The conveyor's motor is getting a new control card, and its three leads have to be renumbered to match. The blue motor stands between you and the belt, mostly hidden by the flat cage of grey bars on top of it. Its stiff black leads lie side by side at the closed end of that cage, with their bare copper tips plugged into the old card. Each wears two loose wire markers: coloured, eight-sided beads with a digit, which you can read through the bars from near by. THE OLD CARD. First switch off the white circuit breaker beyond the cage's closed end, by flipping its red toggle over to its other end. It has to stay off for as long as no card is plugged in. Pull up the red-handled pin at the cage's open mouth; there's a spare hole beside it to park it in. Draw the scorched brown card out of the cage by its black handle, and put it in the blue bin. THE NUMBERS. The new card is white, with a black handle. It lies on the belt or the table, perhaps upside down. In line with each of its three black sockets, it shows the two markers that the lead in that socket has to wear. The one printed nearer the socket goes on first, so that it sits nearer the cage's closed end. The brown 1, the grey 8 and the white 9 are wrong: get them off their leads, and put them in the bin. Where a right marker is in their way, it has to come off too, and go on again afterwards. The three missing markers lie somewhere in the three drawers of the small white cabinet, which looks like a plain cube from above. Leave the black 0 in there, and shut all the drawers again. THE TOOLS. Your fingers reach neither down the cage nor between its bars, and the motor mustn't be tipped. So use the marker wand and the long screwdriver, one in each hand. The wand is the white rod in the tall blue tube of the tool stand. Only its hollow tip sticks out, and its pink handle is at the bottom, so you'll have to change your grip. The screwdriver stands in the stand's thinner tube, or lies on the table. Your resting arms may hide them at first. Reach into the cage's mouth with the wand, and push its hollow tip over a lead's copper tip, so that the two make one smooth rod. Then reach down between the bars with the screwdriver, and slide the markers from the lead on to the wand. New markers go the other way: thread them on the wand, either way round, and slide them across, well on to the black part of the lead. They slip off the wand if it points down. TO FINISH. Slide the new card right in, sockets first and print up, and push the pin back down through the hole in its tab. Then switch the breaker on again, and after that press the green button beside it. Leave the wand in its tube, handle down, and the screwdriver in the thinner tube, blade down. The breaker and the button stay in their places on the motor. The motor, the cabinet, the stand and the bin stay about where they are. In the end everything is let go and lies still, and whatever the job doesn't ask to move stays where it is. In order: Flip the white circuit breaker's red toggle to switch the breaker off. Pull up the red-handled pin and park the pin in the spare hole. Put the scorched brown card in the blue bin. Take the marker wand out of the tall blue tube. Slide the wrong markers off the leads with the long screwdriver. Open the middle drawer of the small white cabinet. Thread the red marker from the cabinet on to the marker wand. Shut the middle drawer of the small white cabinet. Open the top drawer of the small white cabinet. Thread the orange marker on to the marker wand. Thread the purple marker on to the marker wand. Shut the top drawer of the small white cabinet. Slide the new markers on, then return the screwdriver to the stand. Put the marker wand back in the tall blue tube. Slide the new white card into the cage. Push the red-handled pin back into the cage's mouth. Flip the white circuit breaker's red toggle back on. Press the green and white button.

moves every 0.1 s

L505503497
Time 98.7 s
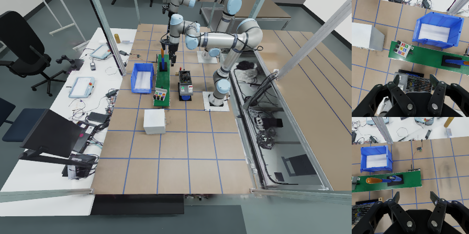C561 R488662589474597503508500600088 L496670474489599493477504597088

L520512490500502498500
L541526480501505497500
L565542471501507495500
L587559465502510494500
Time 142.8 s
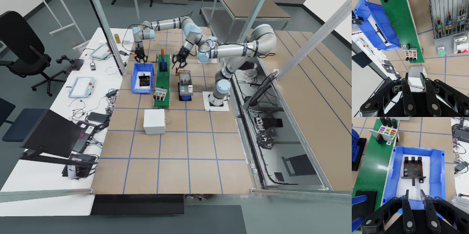C561 R422718526505594465401501489037 L504674462453579462587534464038

R503476506498503501500 L499500507494514499500
R503481505499503501500 L499500506495511500500
R503482504498503501500 L499500505496509500500
R504483504498503500500 L499500504497508500500
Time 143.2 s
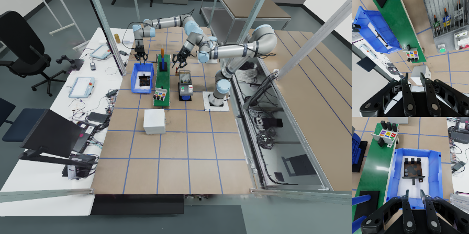C561 R423715528503593464400500492037 L504674463449578464583532454038

R504484504498503500500 L499500503498507500500
R504484504498503500500 L499499503498506500500
R504485503498503500500 L499499503498505500500
R504486503498503501500 L499499502498504500500
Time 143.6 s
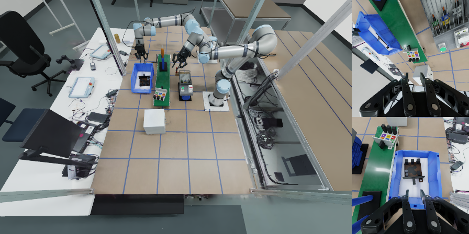C561 R424712529503593462400501494037 L503674464448578465580531449038

R503487503498502501500 L500500502498504500500
R503487503 L500500502499504500500
R503488503498502501500 L500500502499504500500
R503488502 L500500502499503500500
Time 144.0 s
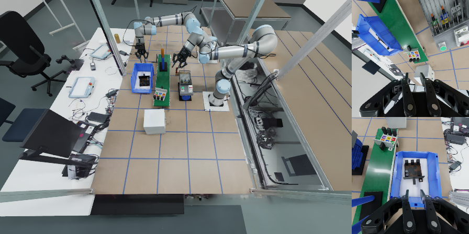C561 R425711529502592461400500496037 L503674464447577466579530446038

R503489502
R502490501 L500500501499502500500
R502490501499501500500
R502490501 L500500501499502500500
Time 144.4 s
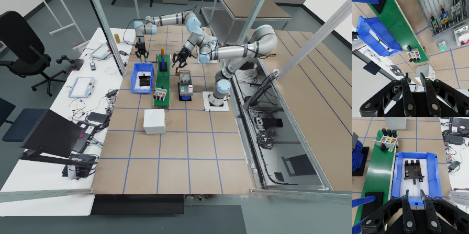C561 R425709530501592460400500497037 L503674464446577466578530445038

R502490501499502500500
R502491502 L500499501499502500500
R503491502 L500499501
R502491502 L500500501499502500500
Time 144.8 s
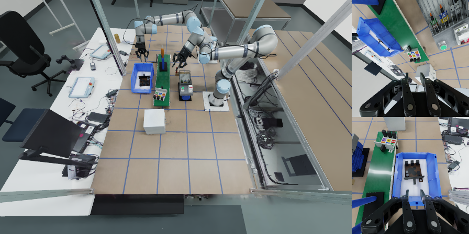C561 R425708530501592460400501499037 L503674465445577466577529443038

R502491501 L500500501
R502491501499501501500 L499500501499502500500
R502491501
R502491501
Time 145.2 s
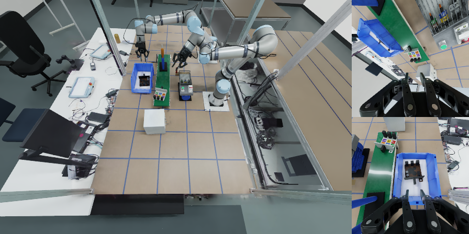C561 R426708531501591459400500499037 L503674465445576466576529441038

R501492501
R501493501
R501493500
R501494500
R501494500
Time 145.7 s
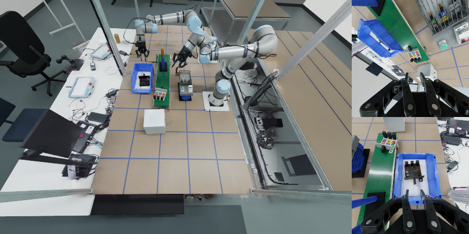C561 R426707531500591459400500500037 L503674465445576466575529441038

R500495500
R500496500
R500498500
hold
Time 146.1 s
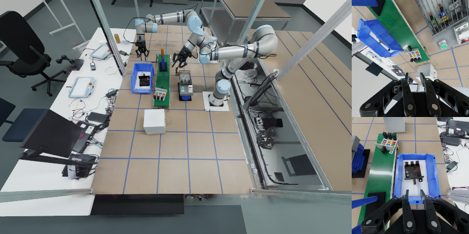C561 R426706531500591459400500500037 L503674465445576466576529441038

R501496507
R504485528
R511470559501501500500
R524454595
R541439628502502499500
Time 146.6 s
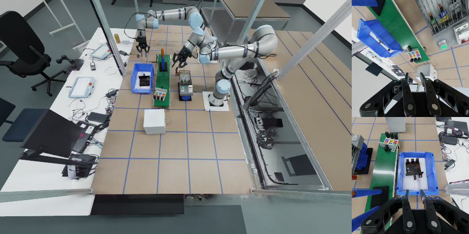C561 R428699543499591459400499500037 L503674465445576466576529441038

R537449608
R556443625
R545459591
R567453609
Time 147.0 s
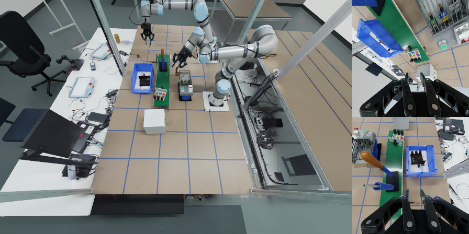C561 R439685571499592460400500501037 L503674465445576466576529441038

R555466581
R580460598
R565471573
R591468586499501499500
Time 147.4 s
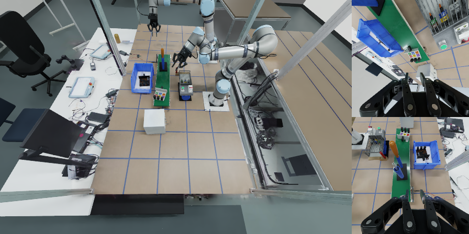C561 R455675592499592460400500501037 L503674465445576466576529441038

R614469588
R596477570
R612481566498502499500
R619488555
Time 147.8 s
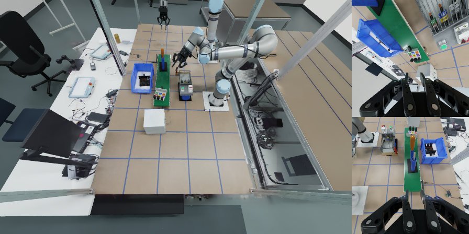C561 R480668611499591460400500502037 L503674465445576466576529441038

R595493540
R598499532498501500500
R592504522497501500500
R584508516
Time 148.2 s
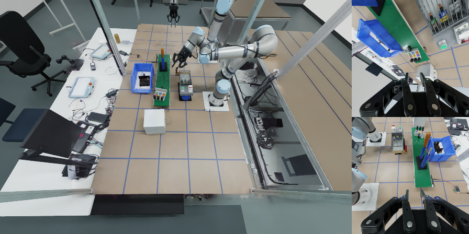C561 R504667620499591458400500504037 L503674465445576466576529441038

R568508510
R546507505
R527506503
R514504501
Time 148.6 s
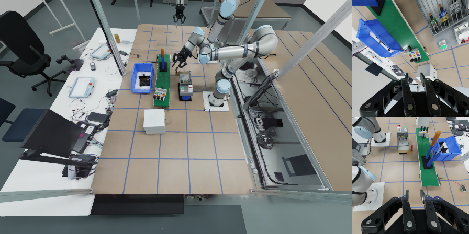C561 R517668622498590457400500504037 L503674465445576466576529441038

R507503501
R503503501
R501503501
R500502500
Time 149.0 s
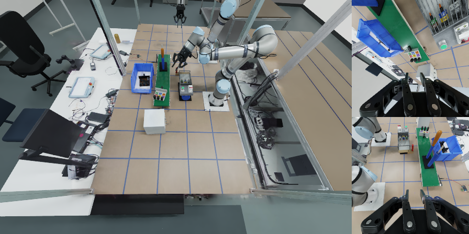C561 R518668622499590457400500504037 L503674465445576466576529441038

R500502500
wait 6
L495497508499503500500
L480489530497511499500
L460479566492521498500
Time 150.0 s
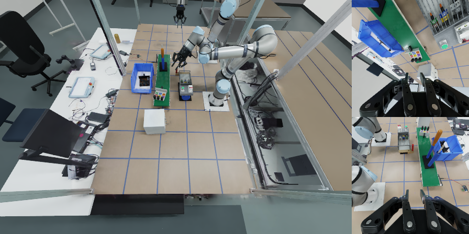C561 R518669622499590457400501504037 L501672467444576467574528439038

L441472611488532497500
L449476599489528498500
L444476636486535498500
L461485606489527498500
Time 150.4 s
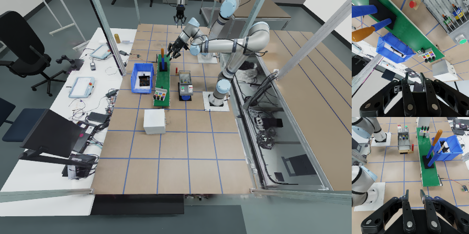C561 R518669622499590457400501504037 L488666492438574475557520420038

L462487642487533499500
L474492611490526499500
L479496645487532499500
L487500612490524500500
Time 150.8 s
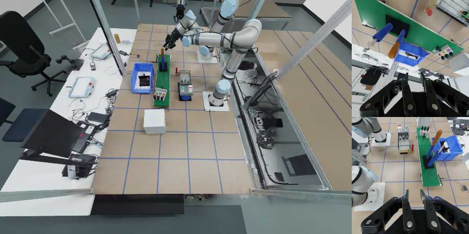C561 R518669622499590457400501504037 L481663522433573484536512407038

L495504636488528500500
L499505603491521500500
L506508611490522501500
L509509594492519501500
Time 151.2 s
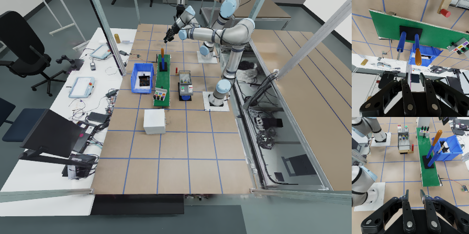C561 R518669622499590457400501504037 L480663549430571491517504402038

L508508570494514501500
L506506546496509500500
L504504526498505500500
L502503513
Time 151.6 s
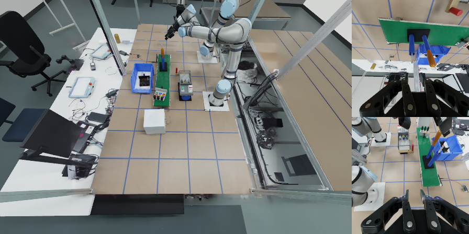C561 R518669622499590457400501504037 L481664562429571495508501400038

L501503506
L501503503
L501503502
L500502501
